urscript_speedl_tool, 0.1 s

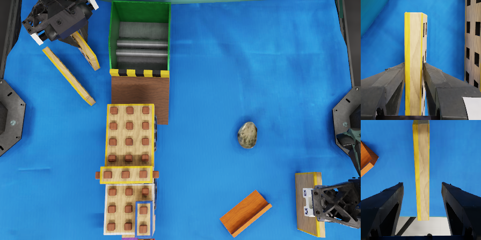R 293 557 -40, -2 100 -2, 100 2 -4, 35. L -224 610 325, 18 95 -24, -79 0 -61, 15. Camera 681, 2 98 21, 100 -2 0

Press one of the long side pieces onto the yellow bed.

speedl(in_tool([0.000, 0.000, 0.000, 0.00, 0.00, 0.00]), a=5) # right
rq_move(112) # right
speedl(in_tool([0.031, -0.001, -0.103, 0.00, 0.00, 0.00]), a=5) # left
rq_move(246) # left
